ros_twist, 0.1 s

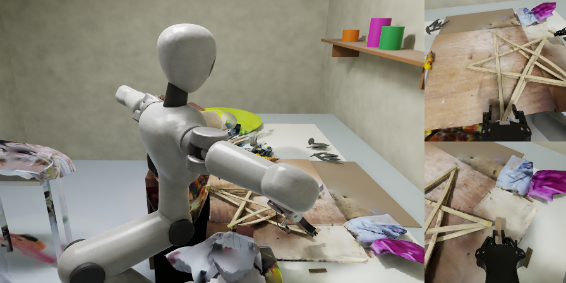R 409 -287 61, 66 4 -75, 8 -100 2, 16. L 320 220 110, 43 -31 -85, -57 -82 1, 59. Camera -434 -1036 818, 46 82 -35, 87 -49 0

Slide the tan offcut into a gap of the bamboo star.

right_twist: {linear: {x: -0.026, y: 0.037, z: 0.002}, angular: {x: -0.03, y: -0.06, z: 1.00}}
right_gripper: {position: 0.010}
left_twist: {linear: {x: 0.000, y: 0.000, z: 0.000}, angular: {x: 0.00, y: 0.00, z: 0.00}}
left_gripper: {position: 0.060}
